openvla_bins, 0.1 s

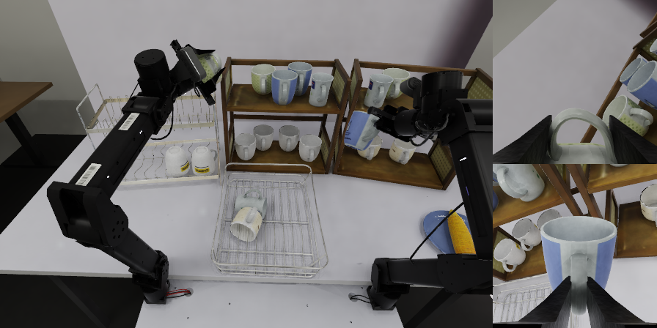R 341 -98 677, -16 -9 98, 92 35 18, 13. L -79 -266 688, 69 -58 43, 51 81 28, 51. Camera 704, 0 -76 -65

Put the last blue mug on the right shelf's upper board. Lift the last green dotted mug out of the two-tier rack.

147 116 126 140 143 127 0 145 143 129 137 132 149 30
